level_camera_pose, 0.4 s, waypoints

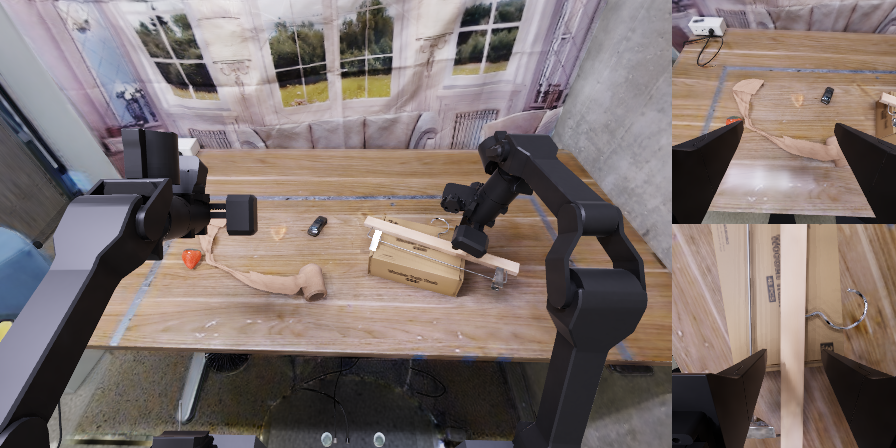R 262 536 468, -22 97 10, 43 0 90, 51. L -220 388 400, 1 67 74, 100 0 -2, 86. Camera 653, -1 72 69, 100 2 0
R565634367478597510543500590051 L445597350501567574600500498086

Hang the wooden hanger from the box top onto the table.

R564642368478597511544500590052 L445597350501567575600500498086
